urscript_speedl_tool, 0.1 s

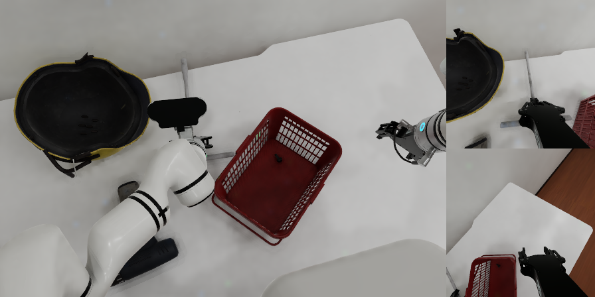R 330 649 270, 7 95 29, 80 12 -59, 61. L -71 771 331, -7 85 52, 99 0 12, 9. Camera 821, 0 93 37, 100 0 0

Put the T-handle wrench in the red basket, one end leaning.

speedl(in_tool([0.000, 0.000, 0.000, 0.00, 0.00, 0.00]), a=5) # right
rq_move(0) # right
speedl(in_tool([0.116, 0.001, -0.192, -0.01, 0.00, -0.05]), a=5) # left
rq_move(255) # left
